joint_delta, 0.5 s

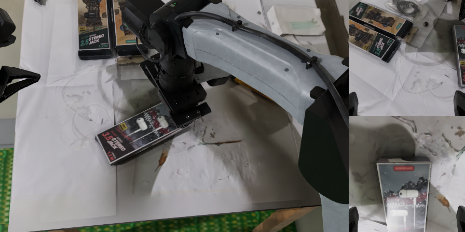R joints 41 121 100 -70 -1 104, 302 -40 87, -2 1 -100, -89 -46 1, 93. L joints 4 84 58 -33 43 48, 347 221 169, 42 -65 -63, -83 -55 1, 89. Camera 5 -2 713, 39 -6 -92, -3 -100 5

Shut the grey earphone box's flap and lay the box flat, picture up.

R497500498502486497501 L500500500500500500501
